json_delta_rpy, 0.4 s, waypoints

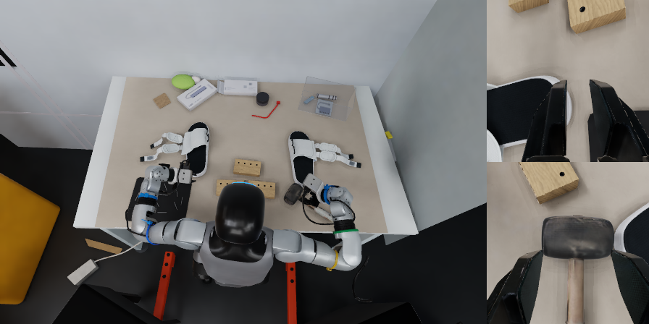R 232 -221 94, 32 56 -76, 89 -45 4, 54. L 257 206 75, 30 -66 -69, -92 1 -40, 18. Camera -175 -16 1037, 48 3 -88, 10 -99 2

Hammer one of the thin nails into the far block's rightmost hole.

{"right": {"position": {"x": -7.5, "y": -24.9, "z": -12.0}, "rotation": {"roll": -9.9, "pitch": 8.0, "yaw": 0.0}, "grip": 0.65}, "left": {"position": {"x": -19.2, "y": 88.5, "z": 0.0}, "rotation": {"roll": 32.3, "pitch": -2.9, "yaw": -20.5}, "grip": 0.20}}
